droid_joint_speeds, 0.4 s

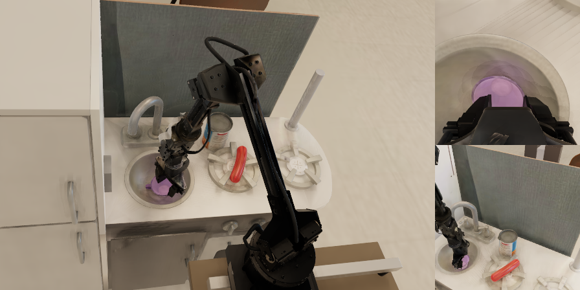R joints 25 50 24 8 14 73, 271 129 -7, 3 3 -100, -83 -56 -4, 40. Camera -196 252 768, 58 -26 -77, -17 -97 20

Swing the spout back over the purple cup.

[-0.01, -0.09, 0.02, -0.04, 0.06, 0.03, 0.28]
